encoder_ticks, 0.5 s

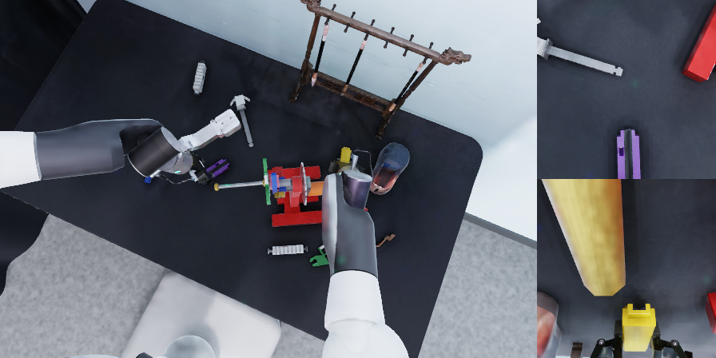R joints 75 11 -108 -30 -75 -36 4, 668 -134 23, 47 14 -87, -28 96 0, 26. L joints -86 41 108 -88 -118 48 29, 473 168 73, 23 -13 -97, -47 -89 1, 39. Camera 321 -96 1029, 21 11 -97, 48 -88 0
2904,2178,819,1709,1198,1634,2097,26,1070,2513,3276,1041,709,2600,2375,39

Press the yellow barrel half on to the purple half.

2905,2174,818,1711,1198,1633,2099,0,1070,2513,3276,1041,709,2600,2375,41
